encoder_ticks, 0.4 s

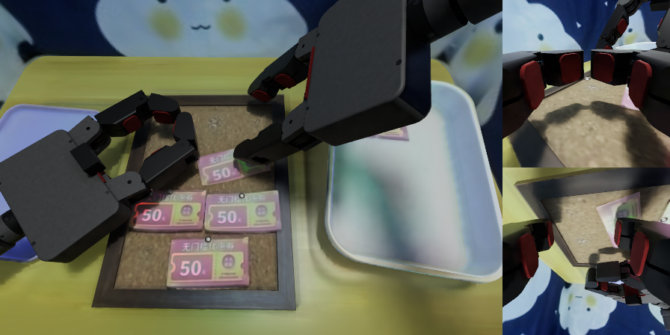R joints 20 100 87 56 -128 -47 -108, 560 -68 48, 22 54 -82, -97 18 -14, 106. L joints 83 98 -81 -81 -82 37 94, 563 48 74, 68 -73 -2, -73 -67 -13, 2. Camera 277 -76 432, 44 3 -90, 1 -100 -2
2275,3180,3042,2683,594,1517,821,106,2988,3160,1122,1126,1117,2472,3112,2

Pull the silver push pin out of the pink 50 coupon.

2273,3189,3062,2691,570,1554,850,106,3119,3160,1159,998,1177,2335,3057,1
